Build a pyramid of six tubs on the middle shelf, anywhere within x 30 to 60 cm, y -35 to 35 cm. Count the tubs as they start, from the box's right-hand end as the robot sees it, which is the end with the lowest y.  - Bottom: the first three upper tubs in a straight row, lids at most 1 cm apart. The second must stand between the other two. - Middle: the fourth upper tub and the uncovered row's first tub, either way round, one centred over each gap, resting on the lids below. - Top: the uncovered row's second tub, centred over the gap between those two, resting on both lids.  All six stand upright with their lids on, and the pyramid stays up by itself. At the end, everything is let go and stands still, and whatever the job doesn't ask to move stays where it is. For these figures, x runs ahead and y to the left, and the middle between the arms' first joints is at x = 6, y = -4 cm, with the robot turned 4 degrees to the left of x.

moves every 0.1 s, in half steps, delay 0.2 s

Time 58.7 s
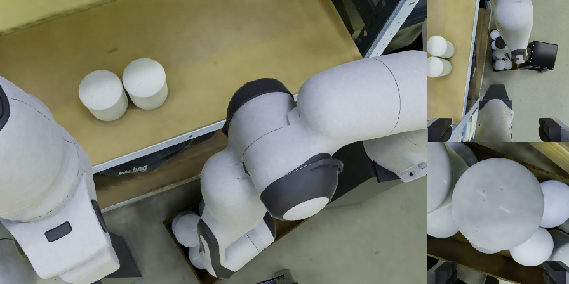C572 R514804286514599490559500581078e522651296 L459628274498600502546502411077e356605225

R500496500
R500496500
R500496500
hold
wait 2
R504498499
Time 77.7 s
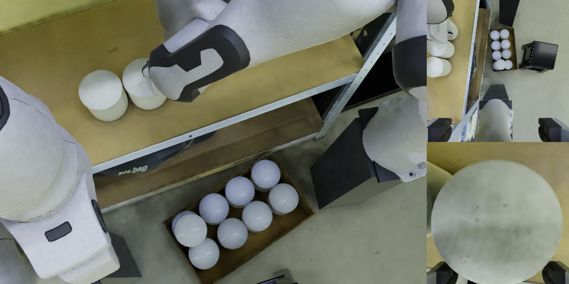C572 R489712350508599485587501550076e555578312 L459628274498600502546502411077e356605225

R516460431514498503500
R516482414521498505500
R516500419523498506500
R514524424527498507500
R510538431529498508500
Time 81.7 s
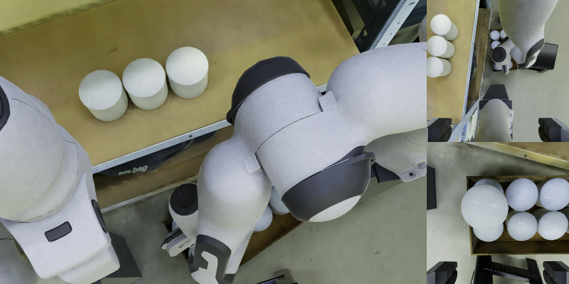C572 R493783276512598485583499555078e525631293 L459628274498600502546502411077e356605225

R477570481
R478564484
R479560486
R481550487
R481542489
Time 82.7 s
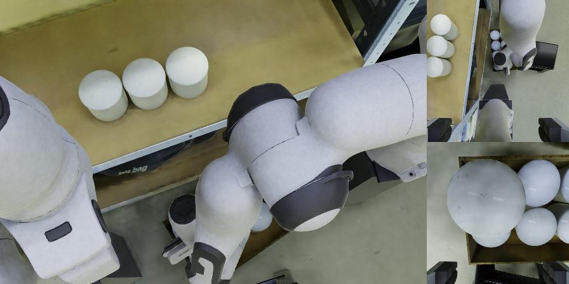C572 R493800271513598482584499554078e524647292 L459628274498600502546502411077e356605225

R482526496
R482520496
R482516496
R482512496
R485510499
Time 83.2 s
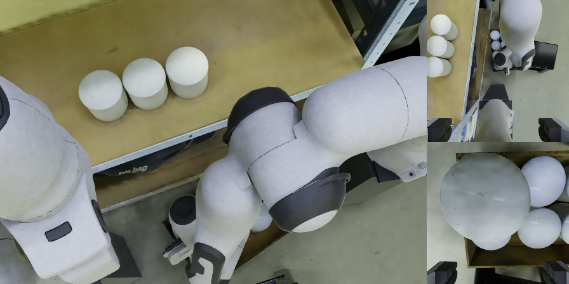C572 R492803271513597482584499555078e524650292 L459628274498600502546502411077e356605225

R491508501
R496504501
hold
hold
hold
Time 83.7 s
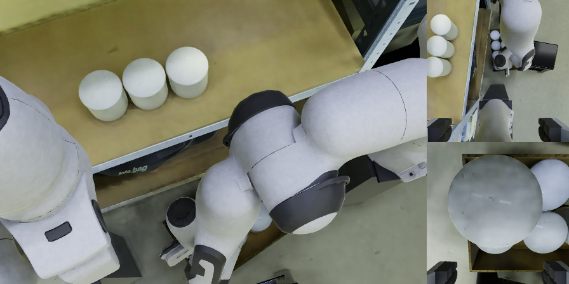C572 R490804271512598483583499556078e524652292 L459628274498600502546502411077e356605225

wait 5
R500506500501500503500
R496514499504500506500
R496528499507500509500
R496542499509500512500
R496546499511500512500
R496546501510500514500
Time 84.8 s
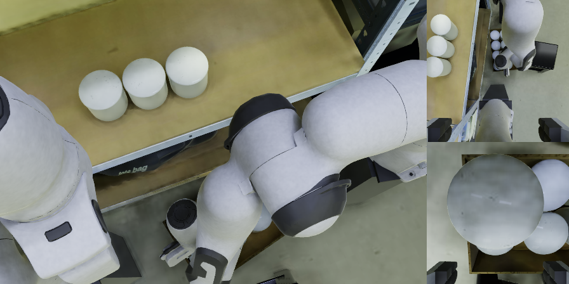C572 R490805271512598484583499556078e525653290 L459628274498600502546502411077e356605225

R493538502507500511500
R491528501505500510500
R487518506503500510500
R483512511504502508500
R482506515502502507500
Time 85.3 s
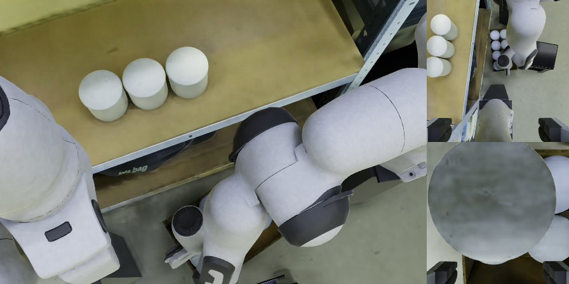C572 R491811270510599488583499556078e527659288 L459628274498600502546502411077e356605225

R483504517502500507500
R487504512502500507500
R487504512
R486504514
R486504514
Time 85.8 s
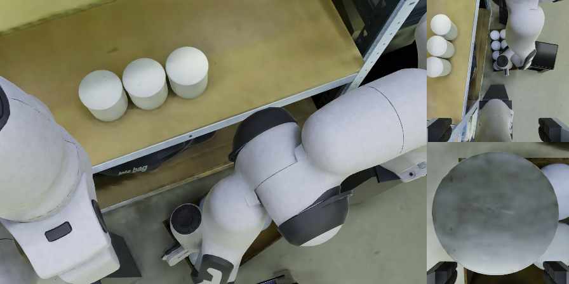C572 R489811272508599489583500556078e527660288 L459628274498600502546502411077e356605225

R489504513
R490504511
R493504508
R494504506
R494504504
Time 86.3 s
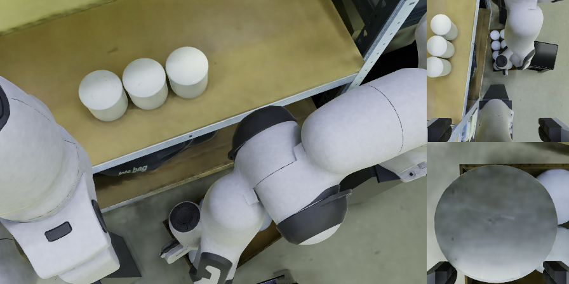C572 R488811274508599489583500556078e527660288 L459628274498600502546502411077e356605225

R494504504
R494504504
R497504503
R500504500
R501504498
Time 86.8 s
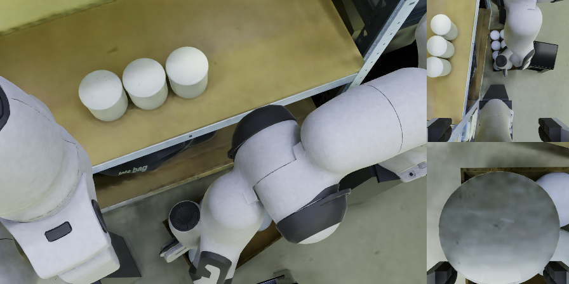C572 R487811274506599489583501556078e527660289 L459628274498600502546502411077e356605225

hold
hold
hold
hold
hold
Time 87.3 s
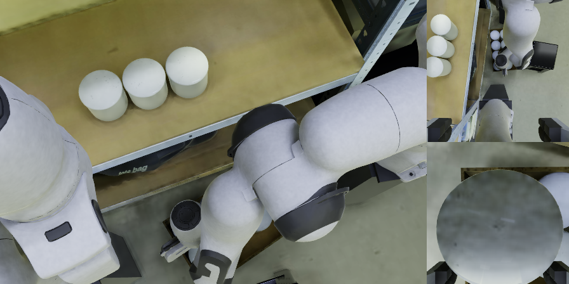C572 R487812275506599489583502556078e526661290 L459628274498600502546502411077e356605225

hold
R500498500499500497483
R500498500501500498483
R500498500501500498485
R500498500501500498486
R500498500501500498486
hold
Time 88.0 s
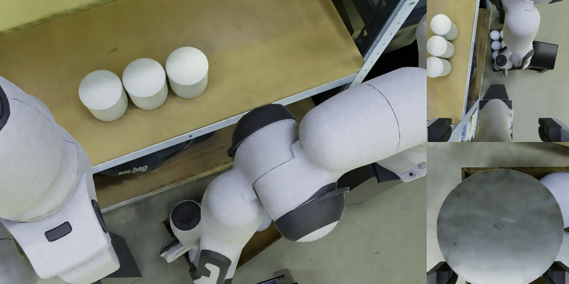C572 R487812274506599489583502556076e526661290 L459628274498600502546502411077e356605225

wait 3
R502486501
R502474501
R502450501
R504428501
R507396505501502498490
R507372509
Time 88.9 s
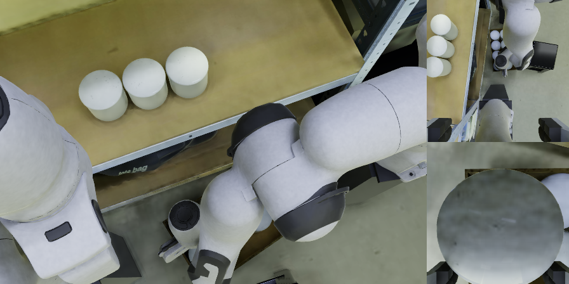C572 R486810274505599489583502556076e526658290 L459628274498600502546502411077e356605225

R507346517499508497490
R506330525497512497490
R500324540496518494490
R508364537496514494490
R505368544496518494490
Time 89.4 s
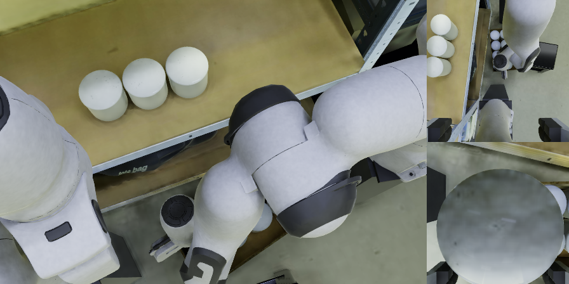C572 R482791274504599488584503555076e525641290 L459628274498600502546502411077e356605225

R499370551494524494490
R490360558494532494490
R480348557494536494490
R476338551493540495490
R480334531498540495490
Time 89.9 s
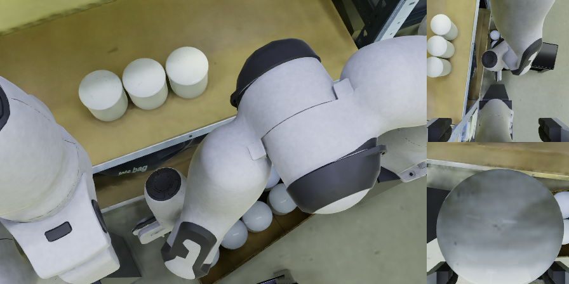C572 R477769282504599484589503545076e527620295 L459628274498600502546502411077e356605225

R485332512502538494490
R497332490509534493490
R504334476513530492490
R511336481513532494490
R515340495510534497490
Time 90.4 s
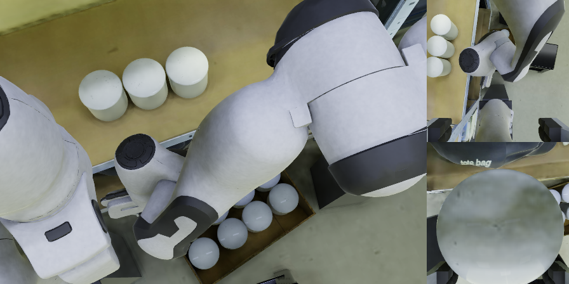C572 R467741287503599483597502524076e537601297 L459628274498600502546502411077e356605225

R516348531504538501490
R517354561499540502490
R516364586494540504490
R516370599492540506490
R511380606489540507490
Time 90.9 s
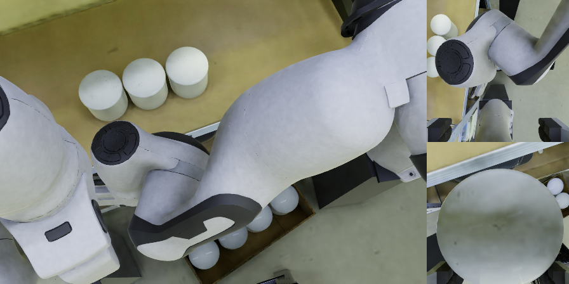C572 R463713288498599488600502504076e551585296 L459628274498600502546502411077e356605225

R509388605489540507490
R500398608492540506490
R491406609493538502490
R483424600494534498490
R477440587496528494490
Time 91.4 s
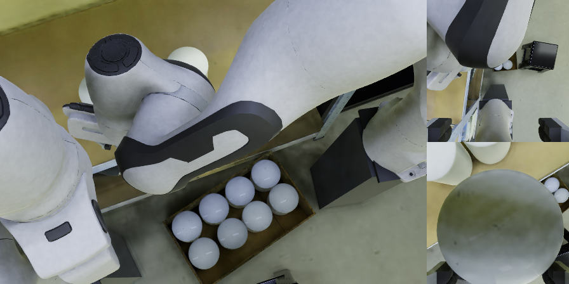C572 R459691309489598485598508480076e561575308 L459628274498600502546502411077e356605225

R468452578498524493490
R476472551500518494490
R467484552501516492490
R460494558502516488490
R453500566505516487490
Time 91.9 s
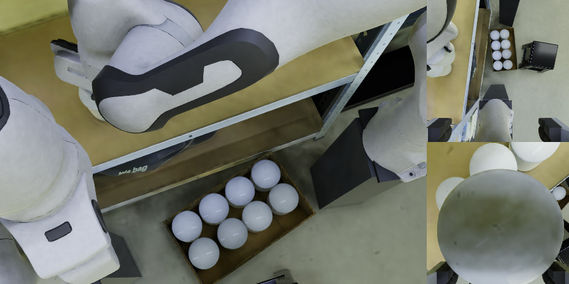C572 R455679325488598484594505465076e563573314 L459628274498600502546502411077e356605225

R460504554504512489490
R464516549505510491490e453528500
R471526539503508492490
R475530536502508494490
R478528532502508494490
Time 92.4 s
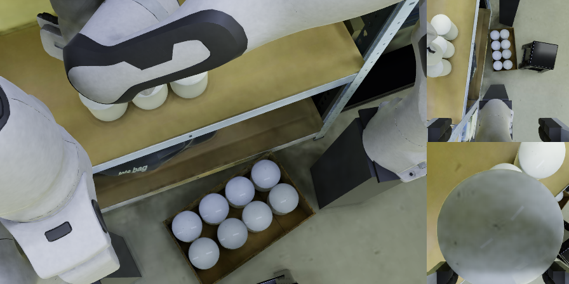C572 R449678334492599485591501459076e557576314 L459628274498600502546502411077e356605225

R479522522499506496490
R483522513
R485522507
R488526504
R490528503
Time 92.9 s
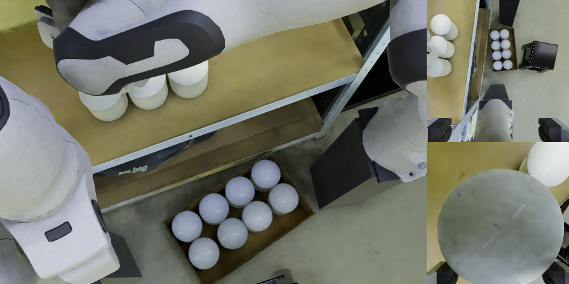C572 R447681340494599487590500457076e553579314 L459628274498600502546502411077e356605225

R490528503
R490524503
R489518502
R489512500
R489510500
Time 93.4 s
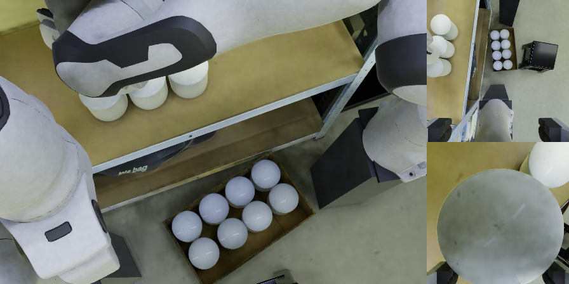C572 R446684341496599488590498456075e550580314 L459628274498600502546502411077e356605225

R490508499
R492508499
R494508500
R495506502
R496504501
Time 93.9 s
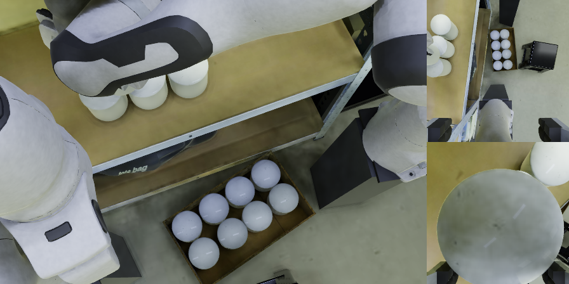C572 R446685341495599486590498456075e550581314 L459628274498600502546502411077e356605225

hold
hold
hold
hold
hold
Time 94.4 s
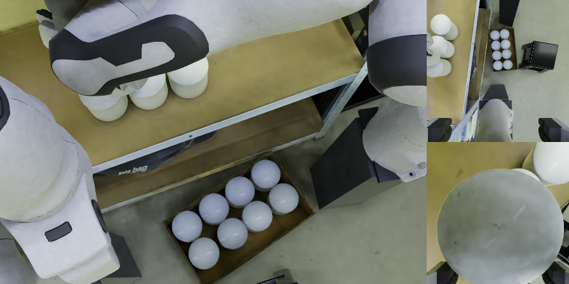C572 R445686341495599485590498456075e549582314 L459628274498600502546502411077e356605225

R502504501
R503508499497500503490
R503514499
R504518499496500505490
R506520500
R509520499
